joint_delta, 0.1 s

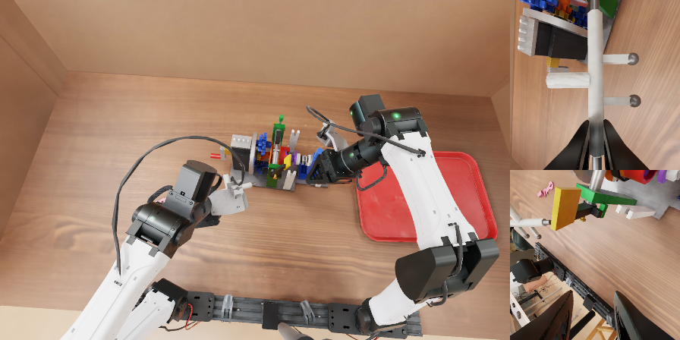R joints 13 106 103 -89 -37 -7, 300 -77 227, -16 58 -80, 28 -75 -60, 36. L joints -22 60 57 -55 -5 57, 251 166 202, 52 -13 -84, -84 -27 -48, 13. Camera 36 57 868, 40 1 -92, 7 -100 2

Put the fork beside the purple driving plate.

R500500500500500500499 L388420429519364478487
